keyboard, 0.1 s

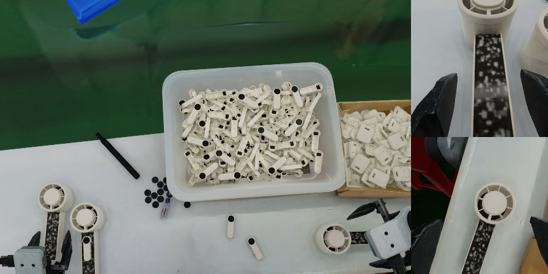R 284 756 9, -51 83 -21, -36 1 93, 80. L -305 838 18, 0 47 88, 100 0 0, 54. Camera 867, 0 97 26, 100 0 0

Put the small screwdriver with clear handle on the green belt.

L> r6 s1
